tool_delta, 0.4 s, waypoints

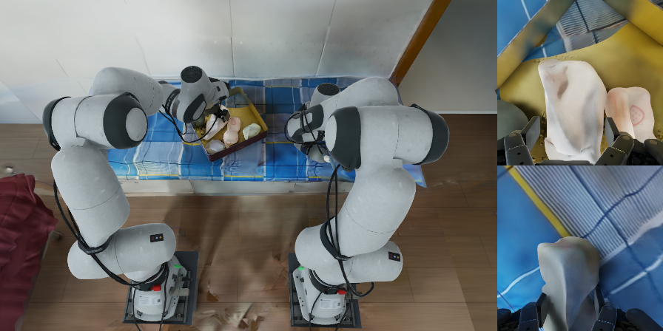R 247 1054 654, 0 100 0, 63 0 78, 53. L -146 1019 789, 12 96 26, 91 0 -41, 76. Camera 1238, -1 88 48, 100 1 0

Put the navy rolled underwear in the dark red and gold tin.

R502498426501500500459 L489480435501491486456
